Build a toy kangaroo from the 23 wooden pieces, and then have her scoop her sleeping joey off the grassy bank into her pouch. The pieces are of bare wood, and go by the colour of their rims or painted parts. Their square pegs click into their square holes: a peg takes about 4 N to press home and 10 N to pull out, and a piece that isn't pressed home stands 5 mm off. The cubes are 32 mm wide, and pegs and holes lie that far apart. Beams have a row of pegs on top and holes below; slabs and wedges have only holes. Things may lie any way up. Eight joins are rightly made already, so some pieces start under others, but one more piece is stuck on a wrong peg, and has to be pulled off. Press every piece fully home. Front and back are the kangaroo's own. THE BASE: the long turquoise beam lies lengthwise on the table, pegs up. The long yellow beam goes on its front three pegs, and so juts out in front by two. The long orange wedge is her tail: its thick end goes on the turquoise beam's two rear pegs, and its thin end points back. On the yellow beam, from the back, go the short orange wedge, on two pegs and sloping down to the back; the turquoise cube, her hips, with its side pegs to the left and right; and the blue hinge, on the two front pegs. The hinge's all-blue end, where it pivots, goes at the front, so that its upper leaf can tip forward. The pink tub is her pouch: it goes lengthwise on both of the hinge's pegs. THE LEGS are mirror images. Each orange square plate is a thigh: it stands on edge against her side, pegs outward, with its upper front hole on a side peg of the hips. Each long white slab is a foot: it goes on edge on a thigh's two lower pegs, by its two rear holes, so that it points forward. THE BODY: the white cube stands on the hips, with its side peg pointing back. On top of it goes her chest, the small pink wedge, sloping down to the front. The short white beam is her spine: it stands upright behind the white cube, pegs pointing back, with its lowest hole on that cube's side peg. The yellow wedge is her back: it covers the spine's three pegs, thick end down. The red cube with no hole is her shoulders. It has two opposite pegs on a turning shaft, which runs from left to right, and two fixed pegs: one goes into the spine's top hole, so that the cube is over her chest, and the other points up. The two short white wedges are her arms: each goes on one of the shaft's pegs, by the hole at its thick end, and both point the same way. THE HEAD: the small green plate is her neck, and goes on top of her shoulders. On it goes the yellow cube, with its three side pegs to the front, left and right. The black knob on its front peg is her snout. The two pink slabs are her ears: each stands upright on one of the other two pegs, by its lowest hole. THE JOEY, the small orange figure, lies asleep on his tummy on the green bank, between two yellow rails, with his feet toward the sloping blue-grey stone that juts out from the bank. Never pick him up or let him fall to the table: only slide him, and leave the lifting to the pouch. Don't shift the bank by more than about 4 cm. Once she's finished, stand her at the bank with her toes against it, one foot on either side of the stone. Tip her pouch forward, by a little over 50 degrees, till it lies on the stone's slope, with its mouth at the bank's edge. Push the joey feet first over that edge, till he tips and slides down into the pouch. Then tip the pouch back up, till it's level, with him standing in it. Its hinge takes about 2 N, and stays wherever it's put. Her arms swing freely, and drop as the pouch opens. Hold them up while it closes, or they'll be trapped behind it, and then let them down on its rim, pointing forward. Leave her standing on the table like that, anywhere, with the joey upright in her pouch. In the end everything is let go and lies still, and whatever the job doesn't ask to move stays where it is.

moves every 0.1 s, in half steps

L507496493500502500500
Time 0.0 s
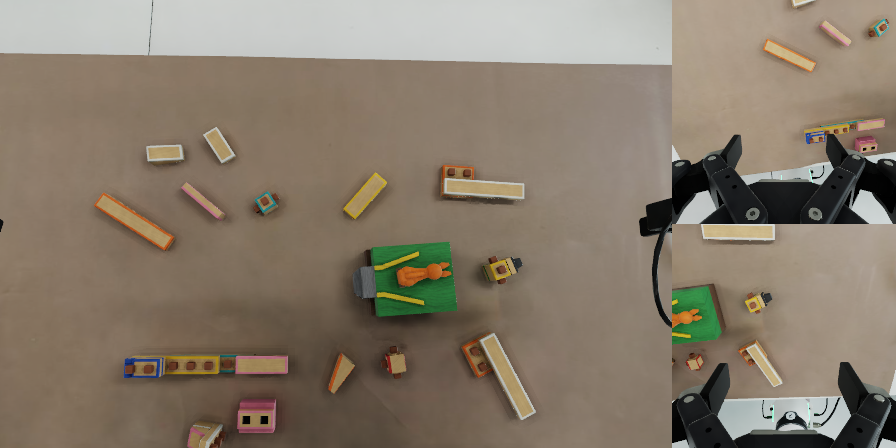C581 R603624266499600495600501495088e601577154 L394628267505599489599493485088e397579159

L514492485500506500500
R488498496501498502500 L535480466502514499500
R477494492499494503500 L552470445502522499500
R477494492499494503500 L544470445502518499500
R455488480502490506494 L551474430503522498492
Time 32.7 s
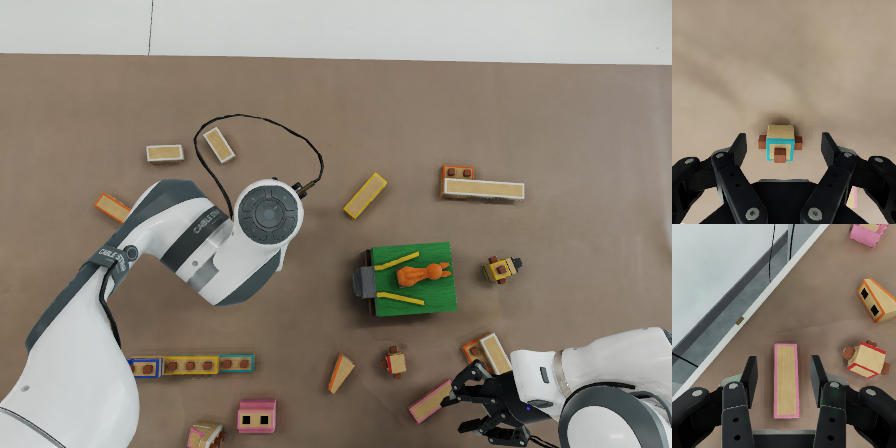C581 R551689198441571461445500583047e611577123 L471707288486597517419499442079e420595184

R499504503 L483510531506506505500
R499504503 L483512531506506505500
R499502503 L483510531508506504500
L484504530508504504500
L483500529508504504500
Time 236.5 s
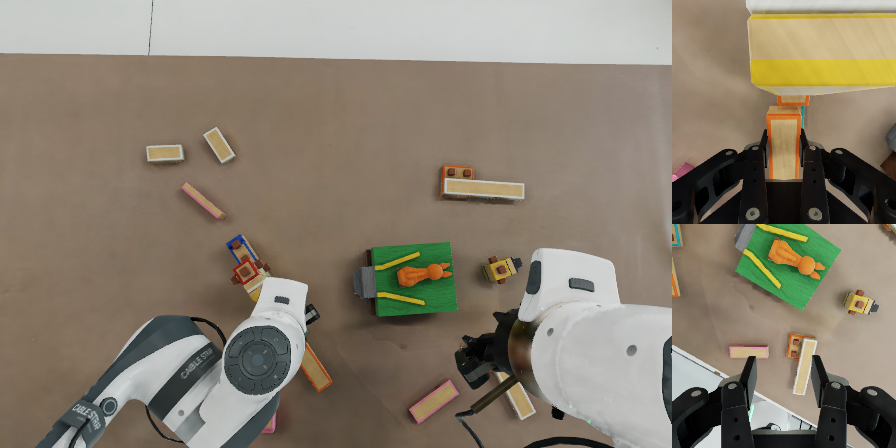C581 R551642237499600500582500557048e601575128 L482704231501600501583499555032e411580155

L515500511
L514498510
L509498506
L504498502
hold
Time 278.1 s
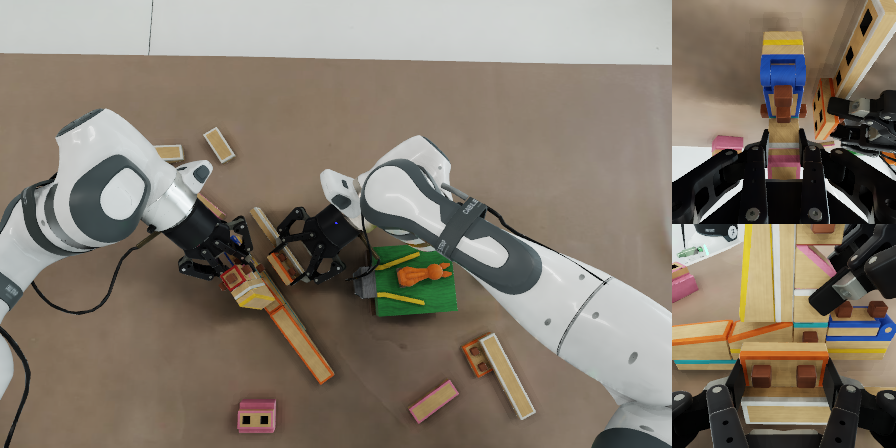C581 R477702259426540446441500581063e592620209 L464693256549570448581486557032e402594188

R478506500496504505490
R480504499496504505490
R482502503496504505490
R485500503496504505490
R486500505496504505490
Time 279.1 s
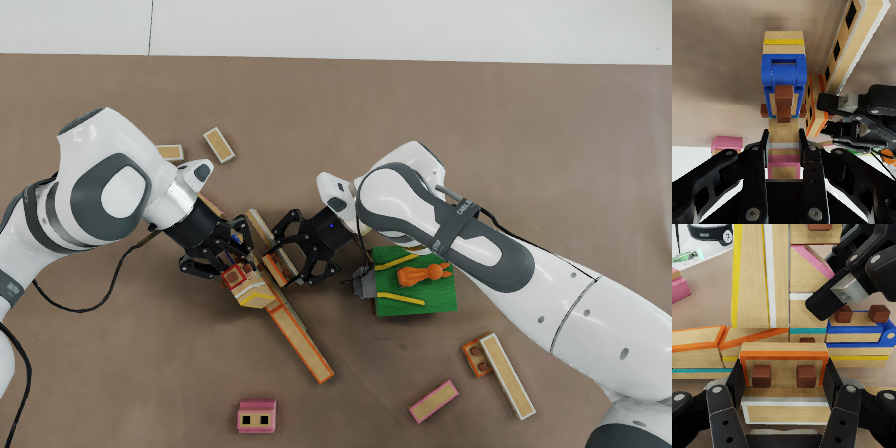C581 R475704258424538447443500582063e592621209 L464693256549570448581485557032e402594189

R501496504
R501496504
R501496504
hold
hold
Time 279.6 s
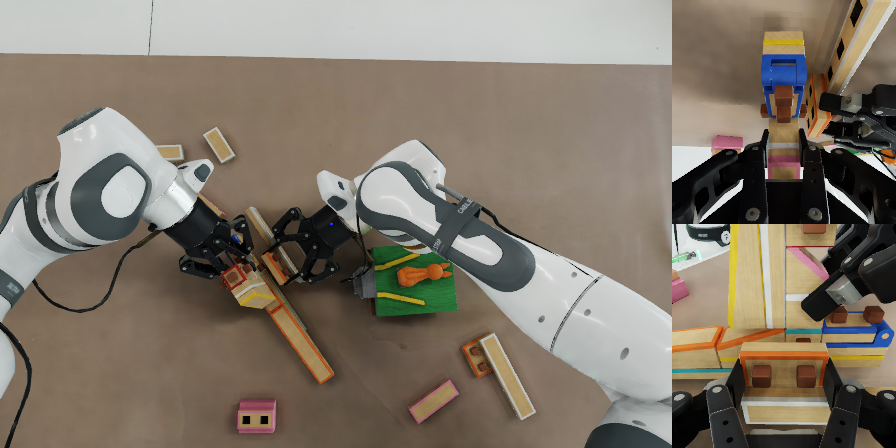C581 R474703259424538448443499582063e592621209 L464693256549570448581486557032e402594189

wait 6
R500500500
R498502501499496498490
R497502499
R493504497
R492506496
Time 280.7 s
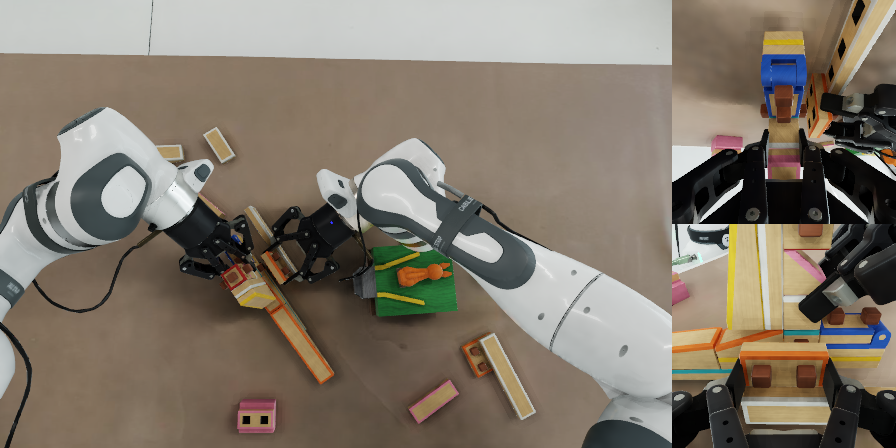C581 R474703259424537447443499582063e591622210 L464693256549569448581486557032e402594189

R494508495
R497506495
R498506497
R499506498
R502506499
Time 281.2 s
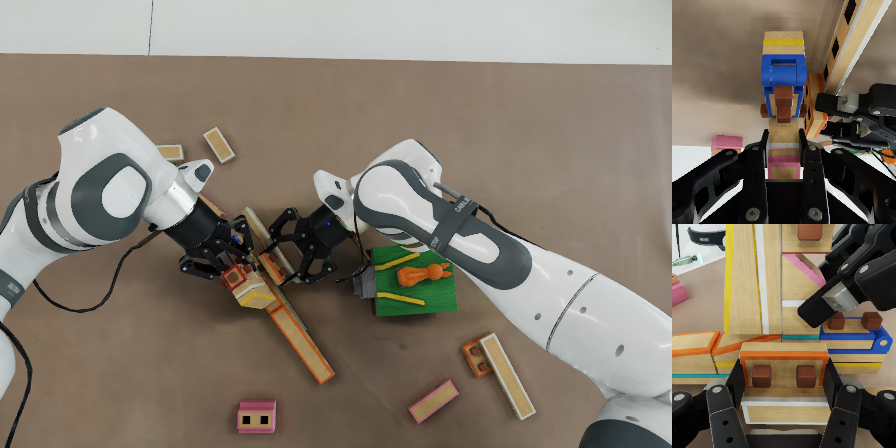C581 R473703259424536446442499582063e591623210 L465693256549569448581486557032e402594189

R504508499
R504508499
R504506499
hold
hold
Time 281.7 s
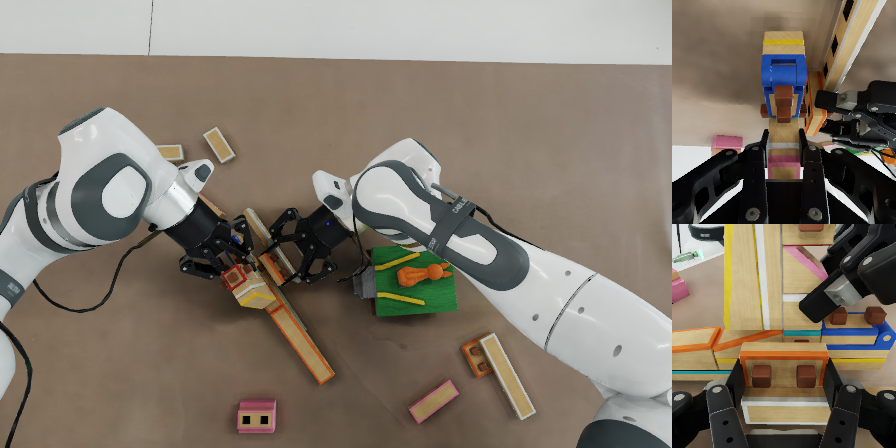C581 R473704259425538446442500581063e590623210 L465693256549569448581486557032e402594189

R499500498
hold
R496498498
R496498498
R496498498
R496500498
R495500496
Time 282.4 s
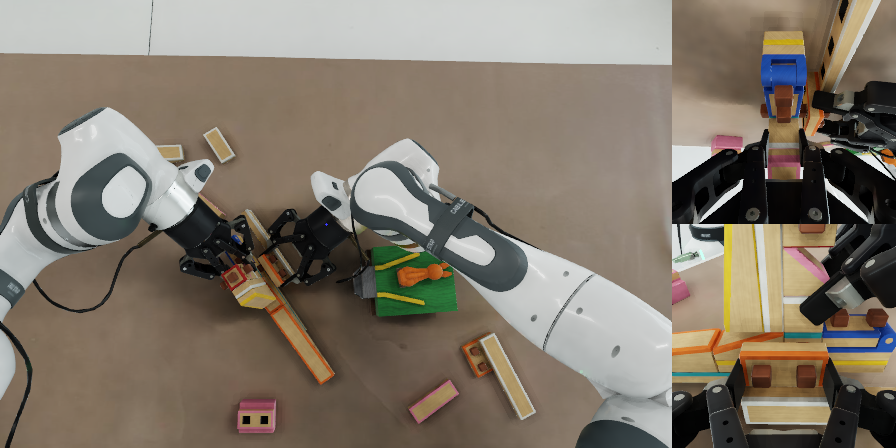C581 R473704258425538446441500581063e590623210 L465693256549569448581486557032e402594189

R492500496
R491502494
R488502494
R489500495
R492500496
R494500499
R496500501
R496500501
R496500501
R496500501
R496500501
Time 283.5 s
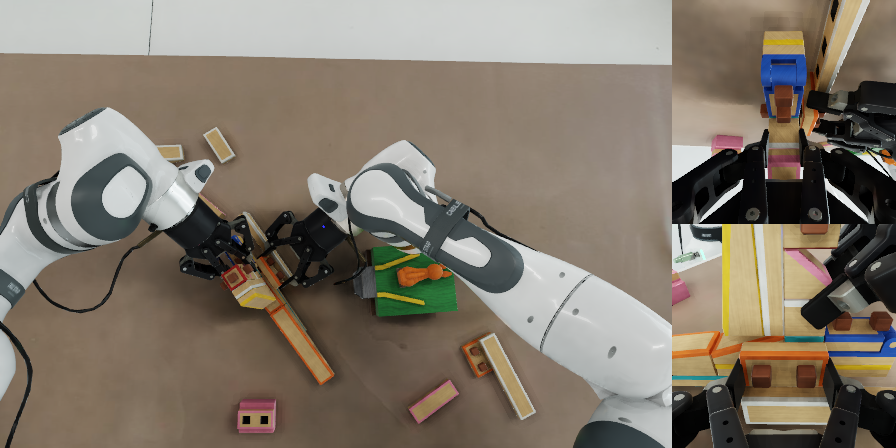C581 R472704257426538445441501581063e589623210 L465693256549569448581486557032e402594189

R496500501
hold
hold
R494500495 L508498504
R490500490 L515496507504500499490
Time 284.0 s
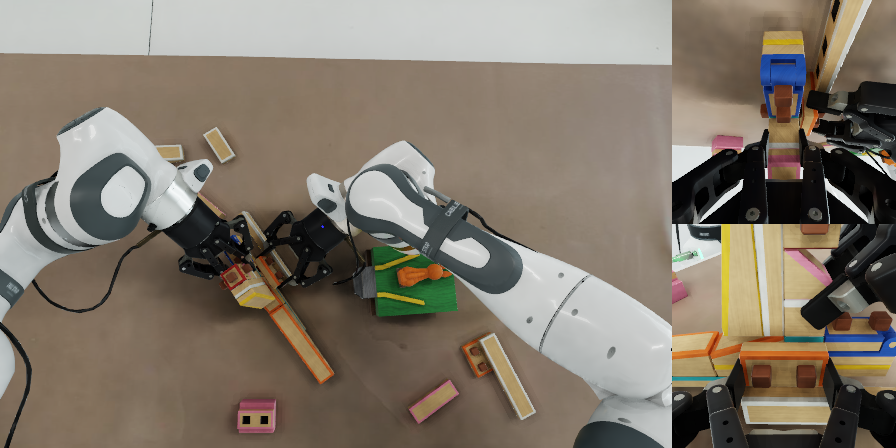C581 R471704257425539446441500581063e589623210 L464693256549569448581486557032e402594189

R484500484 L520494511
R481502479498500501490 L527492515506500498490
R477502474 L527492515506500498490
R475502474497498502490 L526492516505500497490
R475502474493498505490 L526492516505500497490
R475502474491498508490 L526492516505500497490
R478502476490494510490 L530492518503500501490
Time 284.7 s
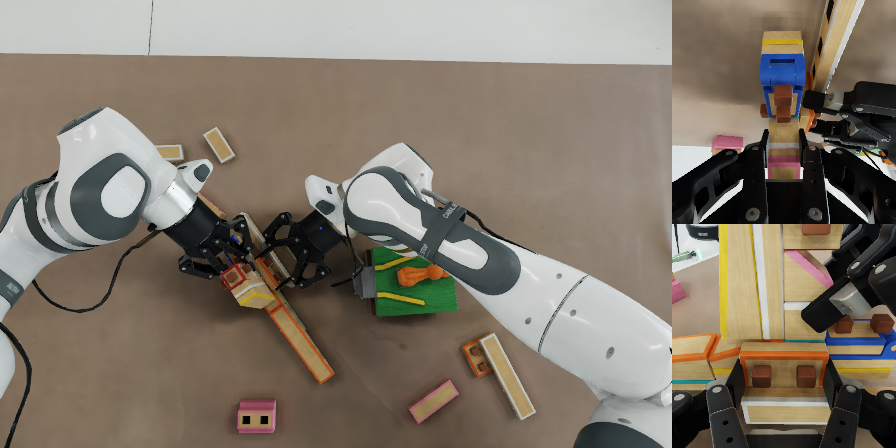C581 R470704257425538446442500581063e589623210 L464693256549570448581486557032e403594189

R482502478490490510490 L534494520501500504490
R485502481490492510490 L535494522498500508490
R486502483492494510490 L539494524497502509490
R486502483492500513490 L540496526495502511490
R486502483490504514490 L540496526492502510490
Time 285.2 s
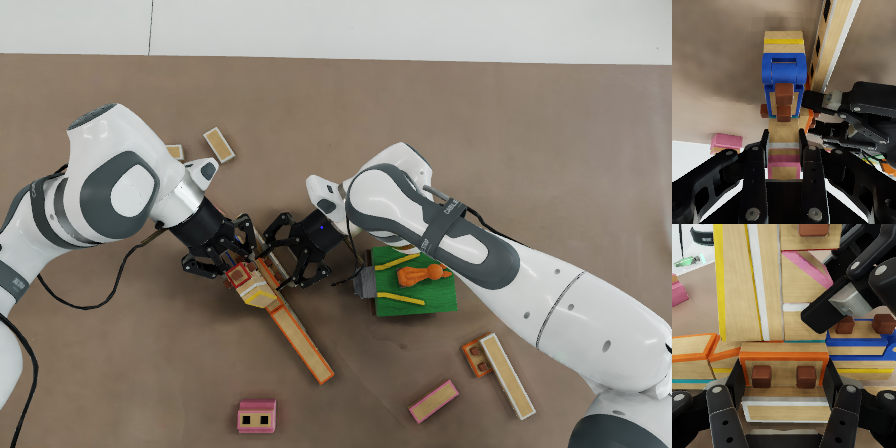C581 R471705256425535444441501581063e590625211 L465693256545572447581493559032e404595189

R483500483486506519490 L537496525495504506490
R482498481486506522490 L534496525495502503490
R481498484488502521490 L532496524
R481496484486496519490 L530496523
R486496487489496512490 L525498519
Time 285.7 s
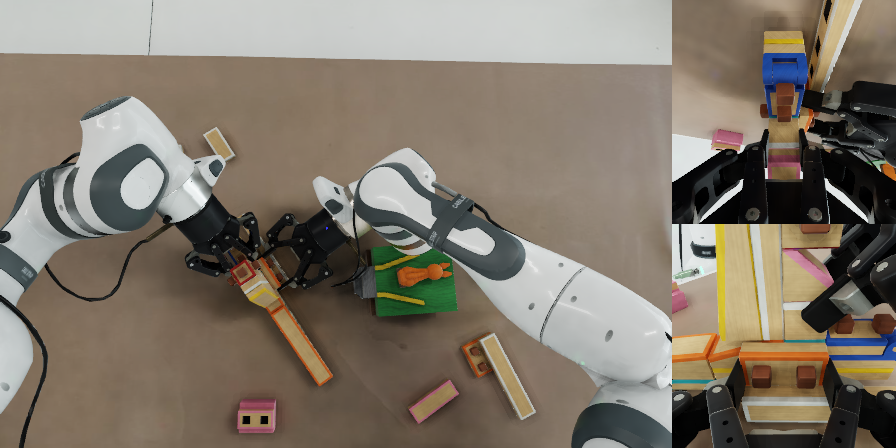C581 R471705256422528445442500582063e592628212 L466693257542571444581498558032e405597191

R490498492492496510490 L520500518
R494498495495498506490 L516500516499502498490
R497498499496500505490 L512500514
R502500503 L507502510
R506500508498500501490 L503502508497502499490
R506500508 L503502508
R506500508 L503502508
R506500508 L503502508
R506500508 L503502508
R506500508 L503502508
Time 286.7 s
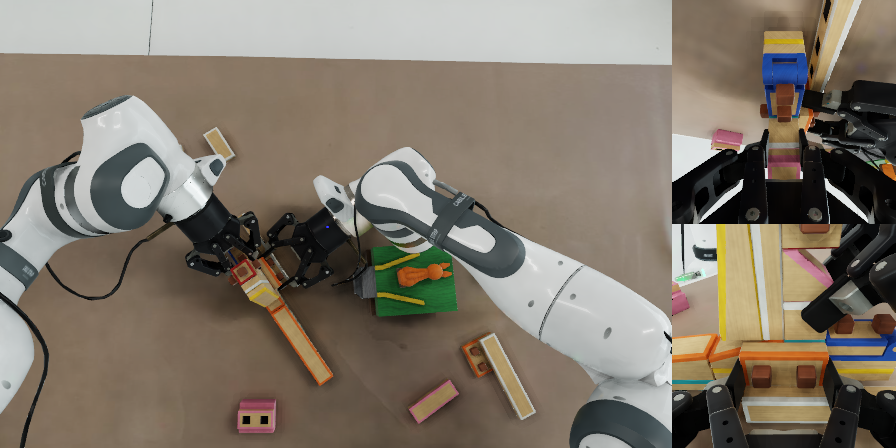C581 R471705257422527444442500582063e592629213 L466693257542571444581498558032e405597192

R505498507 L503502505
R505498504 L502502503
hold
hold
L496502498
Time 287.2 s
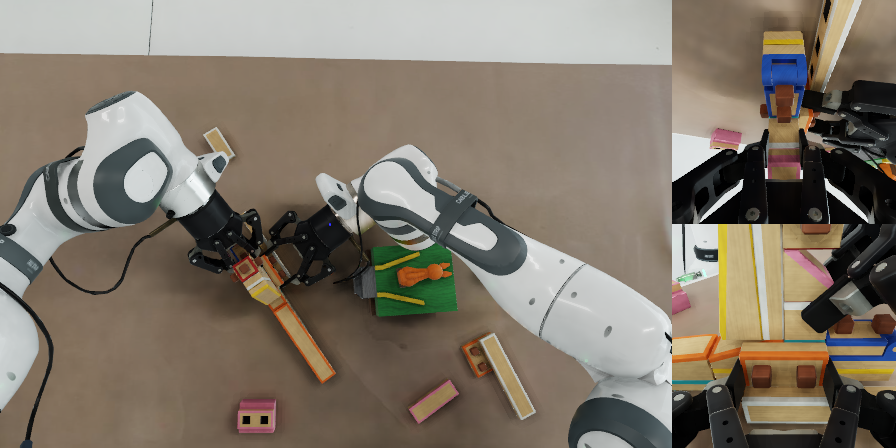C581 R472705257422526444442501581063e592629213 L467693258542570443582498558032e405599193

L496502498
L496502498
L496502498
L496502498
L496500498
L496500498
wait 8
R501500502 L492502496
R505500504 L487502495497500502490
R506500505 L485504493
R510500508 L487504492
R512500511500502500490 L488504494
R512500511 L488504494
R512500511 L488504494
R512500511 L488504494
R512500511 L488504494
R512500511 L488504494
R512500511 L488504494
R512500511 L488504494
R512502511 L488504494
R504502502 L492498496498500501490
R495504493500500500490 L496494498501500502490
R495504493500500500516 L496494498501500502516
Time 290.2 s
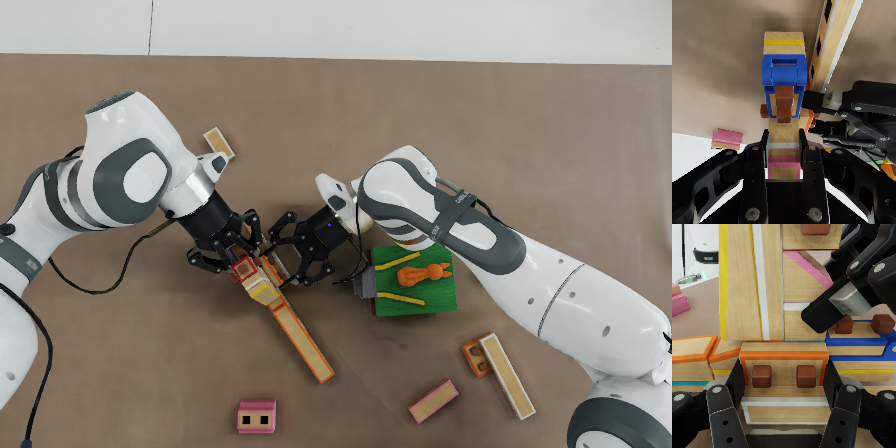C581 R472705257421525444442501582063e592629213 L467693258542570443582498558032e405599193

R498504494500500500516 L496494498501500502516
R498504494500500500516 L497494499501500502516
R498504494500500500513 L500494500500498500509
R497506492 L507492503
R497506492 L508492502
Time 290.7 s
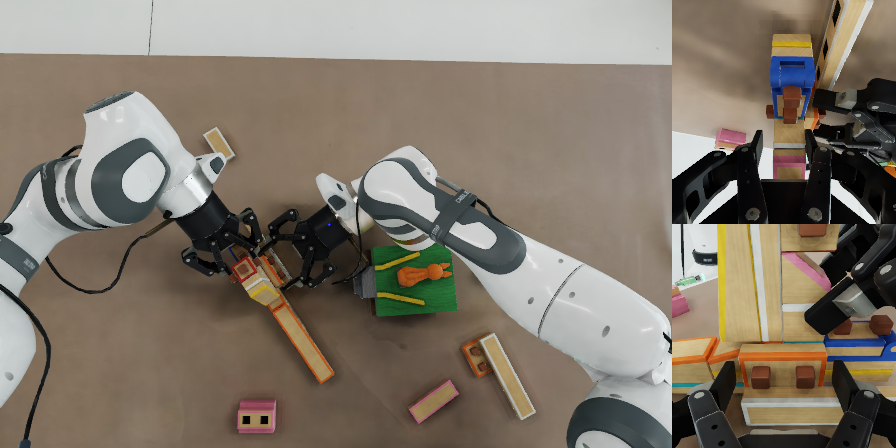C581 R471705257421525444443502582079e592629213 L465693257540571442582500557048e405599193

R497506492 L508494502
R498504494 L508494502
R498504497 L508498502
R499502498 L507500500
L507500500
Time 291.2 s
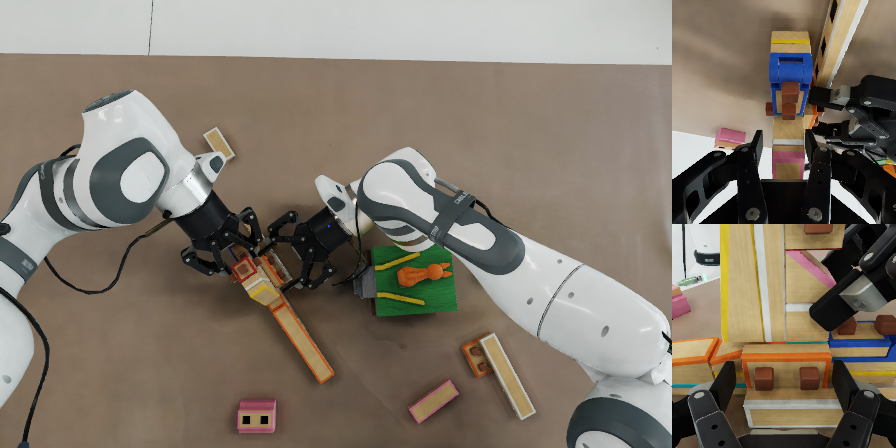C581 R471705257421525444442502582079e592629213 L465693257540571443582500557048e405598193

R506500505 L503496505
R514498513 L501492512
R532486522 L493478525
R550476533503500498500 L485464537
R574452534506500491500 L476440546
R591428527507498485500 L470424552
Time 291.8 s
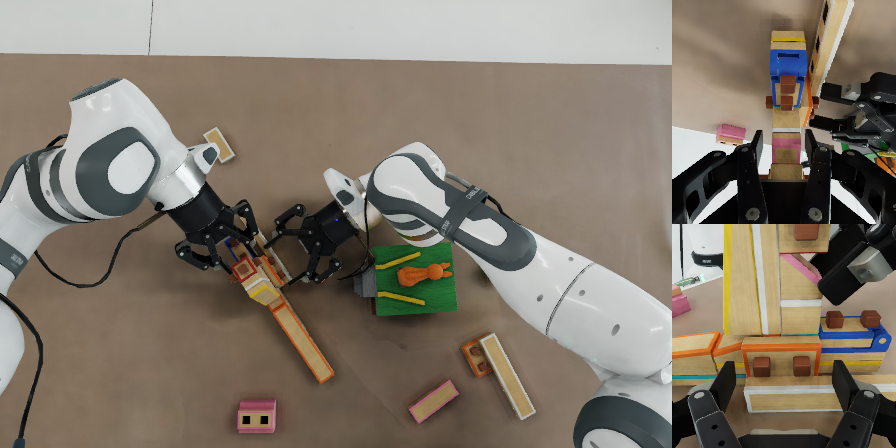C581 R475703261420524445444501583079e594627212 L464687261541571443582499558048e404598193

R605400507507498475500 L474404547
R616382488509498467500 L480390541
R618374470511498460500 L497388527503504498500
R618374457512500455500 L512390514507508495500
R607390455512500458500 L530418498512512492506
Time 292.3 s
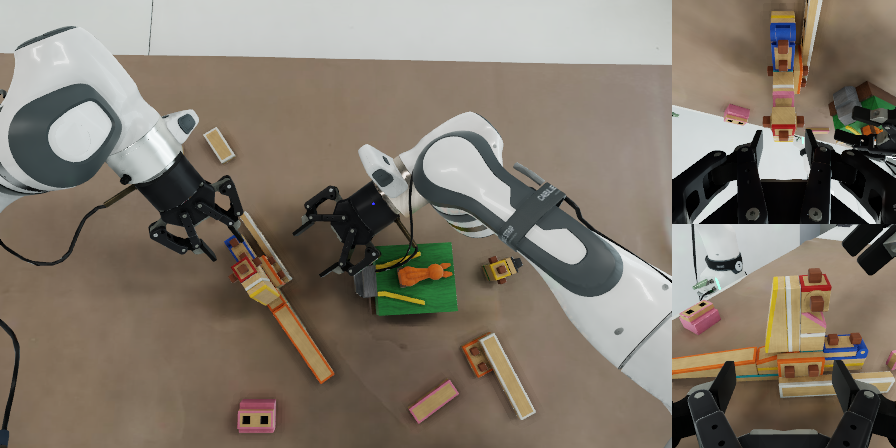C581 R491680263423537448446505584079e600609203 L462667265541572444583497556048e403598192

R598408456510500462500 L542444488514514493506
R592424461508500465500 L551466482516516491506
R572454470505500472500 L537484487513514491500
R574458473506502474500 L541498486518516490500
R577454474505502472500 L545508481521518488500
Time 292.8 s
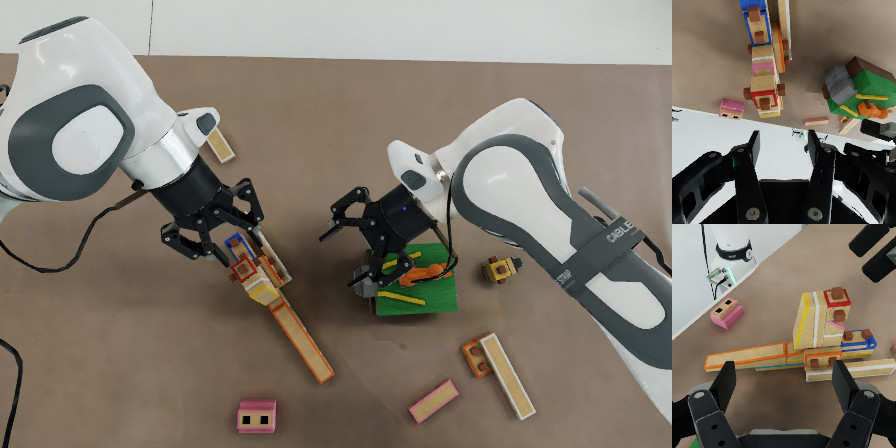C581 R502666259428549451448509585079e601594189 L471660262540575447587489549054e405595188

R587444471506502469500 L555512474525520487500
R573454476506502474500 L542512476520516491500
R582456475509504472500 L542510473522518490506
R590460472509504467500 L545508474525520490506
R602458468509506464500 L551508472528524488505
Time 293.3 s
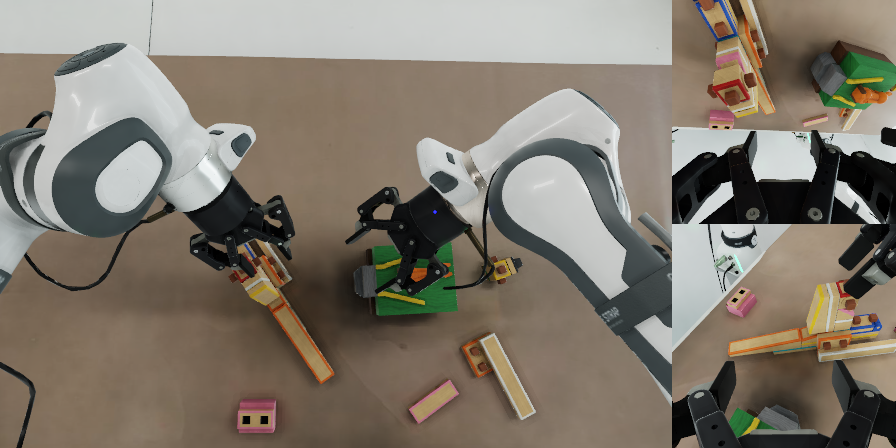C581 R513658257433558454451512586079e601587180 L481660257539578452590478537060e408591183

R585466472508504470500 L538508478521518492500
R590468472510506469500 L537508477521518492500
R596472467510506466500 L538510478523520491500
R608470466511508463500 L547512477528524491500
R593474469509506467500 L538510481523520494500
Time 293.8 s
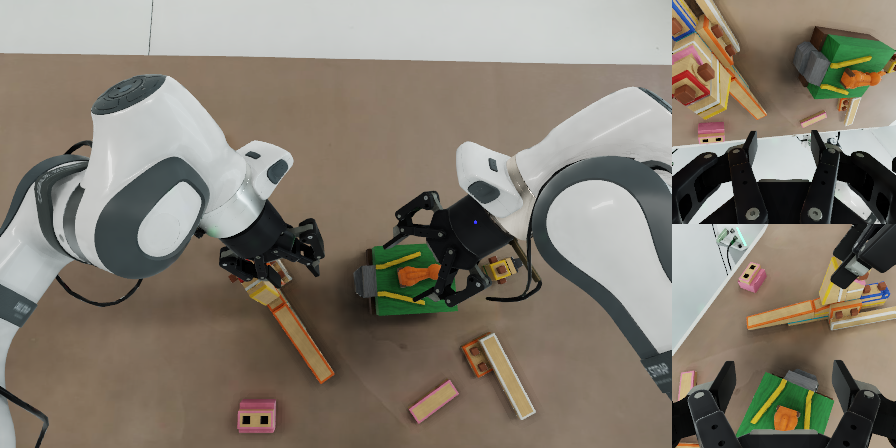C581 R526652255440569459456514589079e599582169 L491660252539582457592469524059e410588178

R595470468509508467500 L538510478523522494506
R598470466510510466500 L540510480525522495506
R610466465511510463500 L546510478530526494506
R592472468510508469500 L533512484525522497500
R595468465510510469500 L533510482526522499500
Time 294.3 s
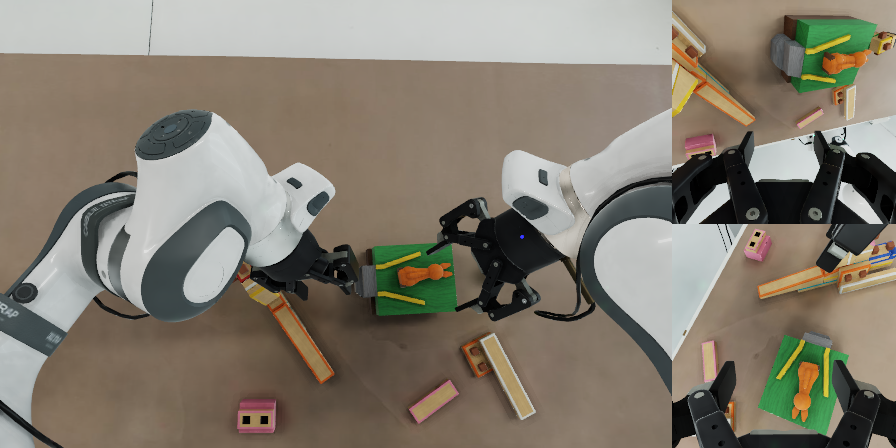C581 R539648252449579466462515591079e597578158 L501660247539584462592462510065e412586174

R598468466512510468500 L535510483528524498500
R609466464512512465500 L543512482529528497500
R591470466510510469500 L532512487526522499500
R593466465510510469500 L534510486526524499506
R597466464512512468500 L537510487526524499506
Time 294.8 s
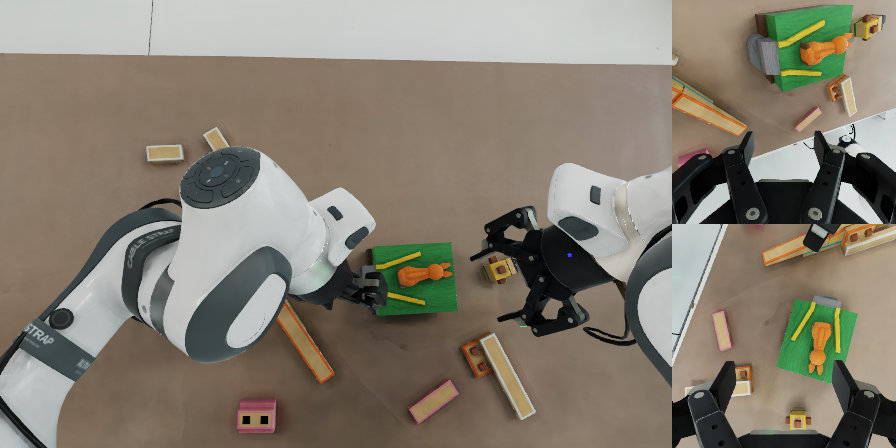C581 R553643250460588473468514594079e594576149 L510660242537587468591459494068e414585171

R607462462513512466500 L545508484529528499505
R590468464509512472500 L534508489524522500500
R593468462509512472500 L537508487526524499500
R599470460511512470500 L540508487529526499500
R611470460513512466500 L547508484532530500500
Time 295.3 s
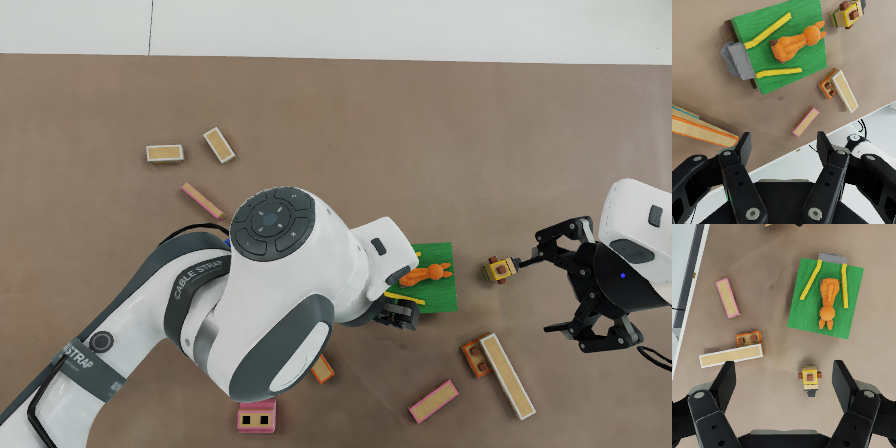C581 R567639247471594481476512596079e591576140 L520661237535590474588459477071e416585169

R589474463511510473500 L534506489524524500500
R590480462512510475500 L538506488524524500505
R597490462512508475500 L540506491527526501505
R612496461513510474500 L550508487530530501505
R620502463515508473500 L559508483530532501500
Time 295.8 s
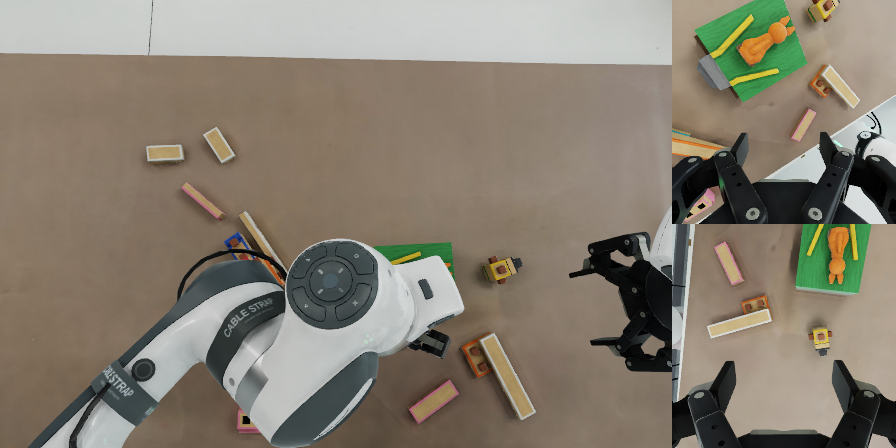C581 R582637244481597487483509598079e588576132 L529661232532593481584463460076e418585167

R622506462516508474500 L563508483529532499500
R619510461516506474500 L566508486529532499500
R593506465512504479500 L550510499522526500500
R591506463512504479500 L559512498523528501500
R596506463513504476500 L573514496526532502500
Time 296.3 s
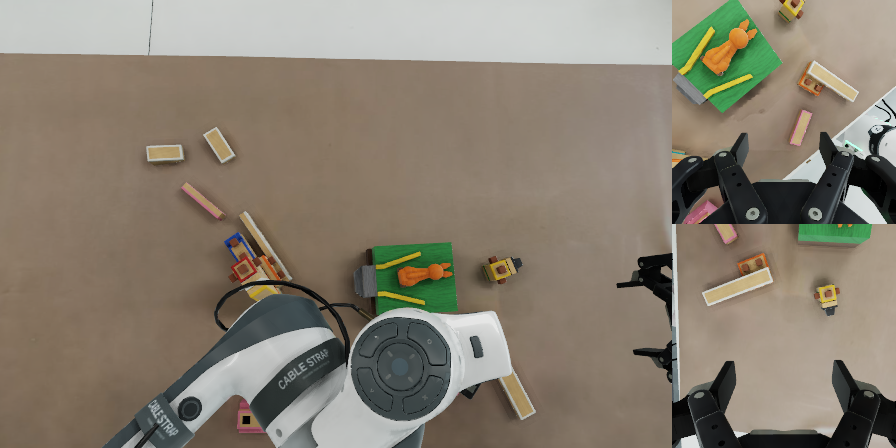C581 R598640241490599494489505599079e585577126 L538661226529595490576470443076e421585165

R591504466512502479500 L575512499524530500500
R579502467511502480500 L589508492524534500500
R566498469510500483500 L596508492526538502500
R552494474509500484500 L587506498523534501500
R540490477505498487500 L595506497523534501500
